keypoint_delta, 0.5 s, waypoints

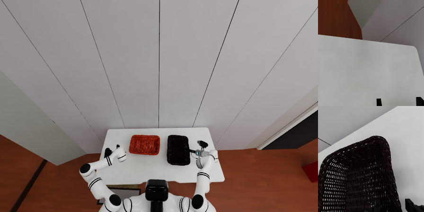R 298 1262 537, -42 76 49, 85 52 -7, 47. L -371 1132 480, -38 81 45, 4 -47 88, 61. Camera 1330, 0 74 67, 100 -1 0

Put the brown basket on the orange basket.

R498504501539523497459475503 L500500500500498504500502496
